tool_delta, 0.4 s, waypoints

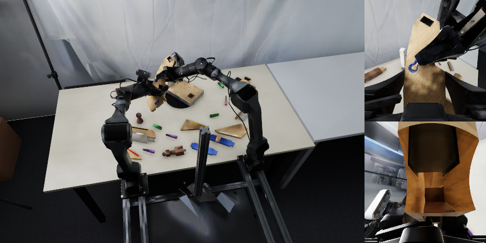R -103 839 953, -89 43 12, 44 80 40, 36. L -113 863 924, 60 40 69, 80 -20 -57, 85. Camera 1146, 0 78 63, 100 0 0

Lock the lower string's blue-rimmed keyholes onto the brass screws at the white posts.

R499505501499500500469 L500494499502500500487
